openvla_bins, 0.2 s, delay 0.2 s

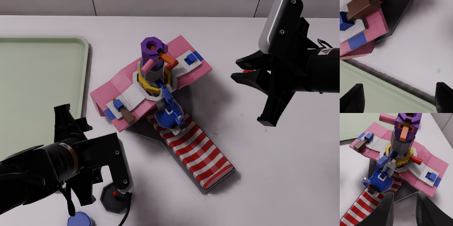R 114 -65 677, -66 -6 75, 36 -90 24, 18. L -139 61 780, 16 -9 98, 25 97 4, 59. Camera 864, -1 -43 -90

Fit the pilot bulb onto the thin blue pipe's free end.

128 128 128 128 128 128 47 127 158 133 104 123 181 156
